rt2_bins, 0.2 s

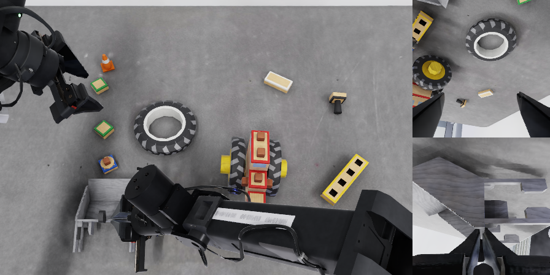R 209 165 62, 17 71 -68, -97 -2 -26, 3. L 361 189 251, 24 -46 -86, 88 47 -1, 74. Camera -3 2 716, 51 0 -86, 1 -100 1

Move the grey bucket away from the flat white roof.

0 128 128 127 128 128 128 181 128 128 128 128 128 128 38
